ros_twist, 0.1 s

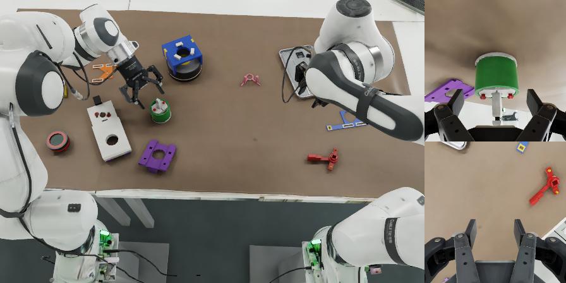R 371 -274 225, 3 -2 -100, -78 -63 -1, 54. L 446 213 62, -48 -52 -70, 72 -70 2, 85. Camera -181 9 1031, 44 0 -90, 3 -100 2

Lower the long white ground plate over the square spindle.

right_twist: {linear: {x: -0.014, y: 0.126, z: -0.028}, angular: {x: 0.01, y: 0.01, z: 0.30}}
right_gripper: {position: 0.054}
left_twist: {linear: {x: 0.027, y: 0.033, z: 0.042}, angular: {x: 0.02, y: -0.02, z: -0.01}}
left_gripper: {position: 0.085}
